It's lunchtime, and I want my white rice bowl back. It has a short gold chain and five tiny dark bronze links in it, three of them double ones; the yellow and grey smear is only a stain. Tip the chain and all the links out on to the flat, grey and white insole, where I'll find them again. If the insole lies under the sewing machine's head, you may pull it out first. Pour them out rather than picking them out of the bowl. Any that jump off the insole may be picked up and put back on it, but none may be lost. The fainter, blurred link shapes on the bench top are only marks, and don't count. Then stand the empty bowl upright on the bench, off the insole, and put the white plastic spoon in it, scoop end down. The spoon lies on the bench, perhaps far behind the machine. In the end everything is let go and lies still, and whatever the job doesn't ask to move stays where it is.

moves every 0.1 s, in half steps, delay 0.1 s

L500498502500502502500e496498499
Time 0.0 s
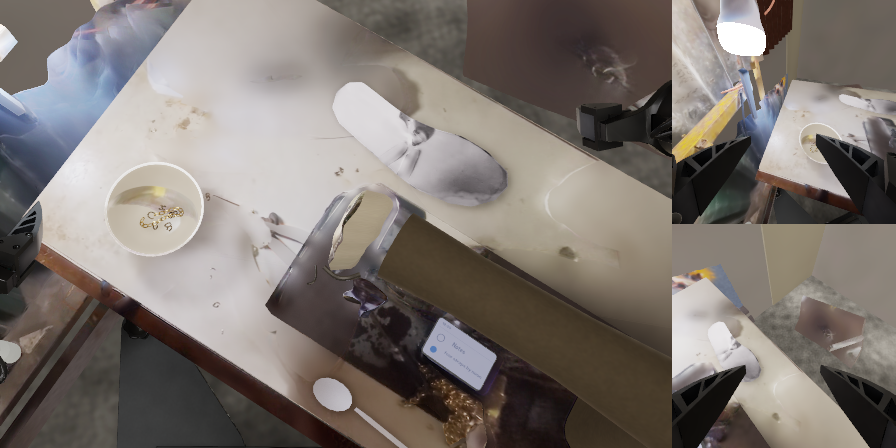C574 R577665334487583554597501523089e618594230 L421664308522561577596501472090e431649187

L501496508503504506500e479494498
L505494517504510513500e460488495
L512496520505514517500e440480495
L519492527508518521500e424470494
L527496526508520523500e412460496
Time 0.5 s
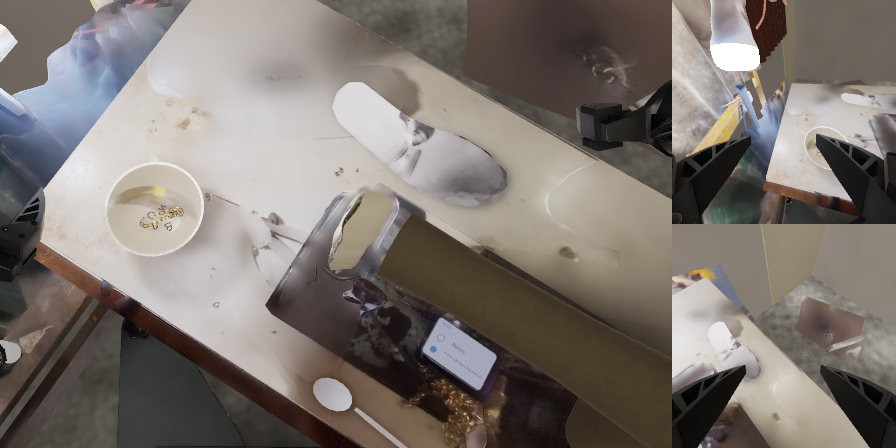C574 R577665334487583554597501523089e618594230 L422661313521558579592514465090e420645187

L537502524508522521500e403450502
L544512518506524519500e398438508
L547520512504524520500e397430517
L549530501501522516500e401422526
L545540492496518513500e408416533
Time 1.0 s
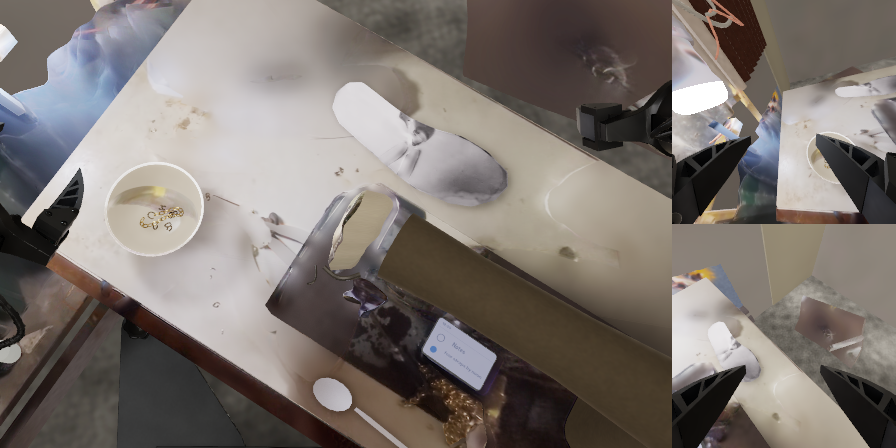C574 R577665334487583554597501523089e618594230 L433662319526555579581532451090e397631191

L538550483494516513500e418412539
L528556477492512512500e429412545
L515560469490508510500e442416547
L502558467490504510500e454422547
L494556465488502512500e466432545
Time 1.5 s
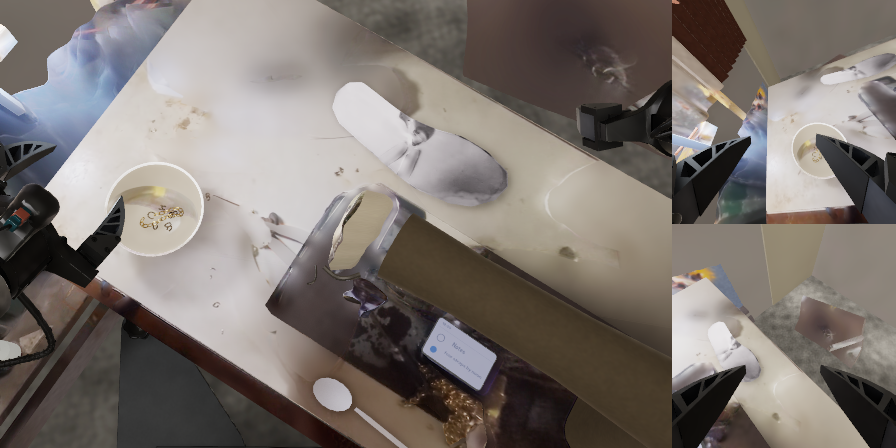C574 R577665334487583554597501523089e618594230 L439672316528560575575535444090e381613199

L490546467490500510500e475444539
L489534476493500507500e483458531
L491524483495500505500e491476520
L496512491e498490509
L499506496
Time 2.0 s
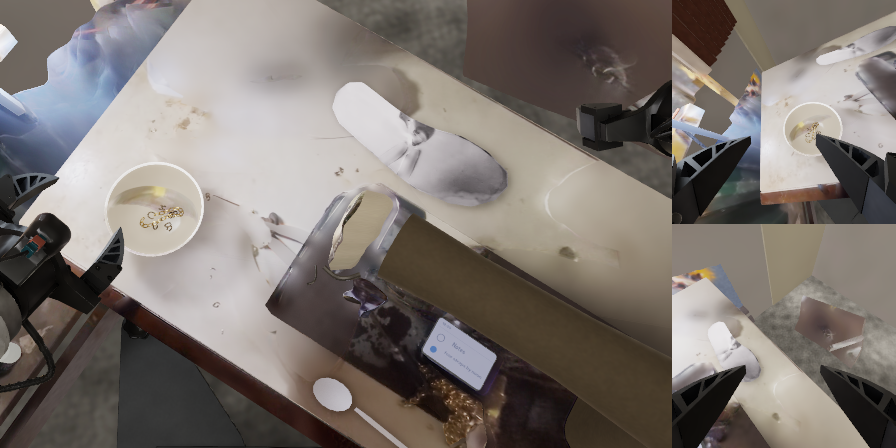C574 R577665334487583554597501523089e618594230 L436680310523566572573537442090e376602207

L499504496
hold
hold
hold
hold
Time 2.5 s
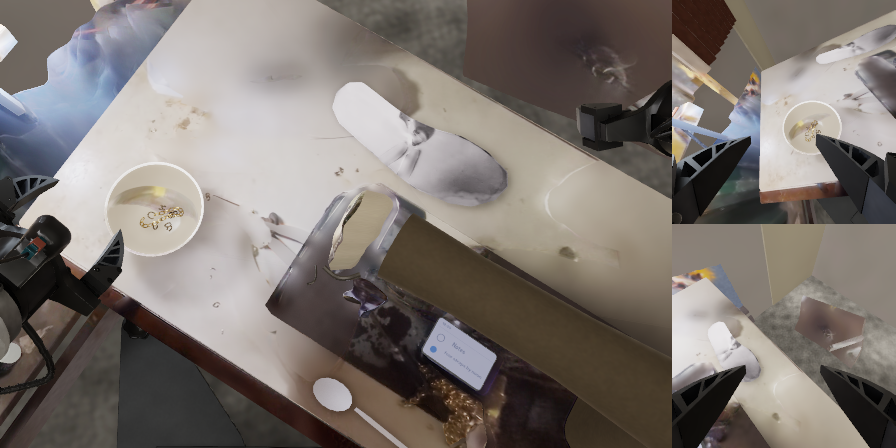C574 R577665334487583554597501523089e618594230 L436681310523566571573537442090e376602207

L500502500e500502502
L501502504500496498500e500506502
L501500508501490494500e502514502
L503500514500484490500e504520501
L507502515500482488500e507528505
L511502518502480487500e510534508
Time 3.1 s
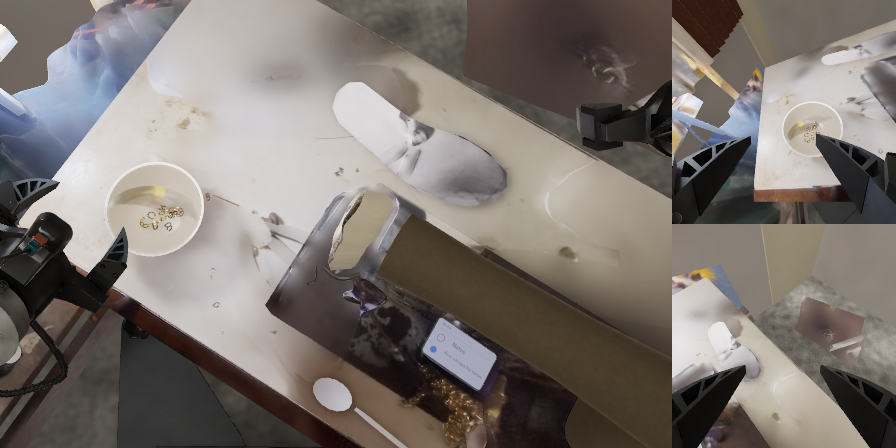C574 R577665334487583554597501523089e618594230 L437682311521566572579532448090e377604208

L518504519501478486500e510538512
L528506517499478484500e512542520
L536506518497478482500e515544528
L546508516495480485500e517544536
L553510515494482487500e518544545
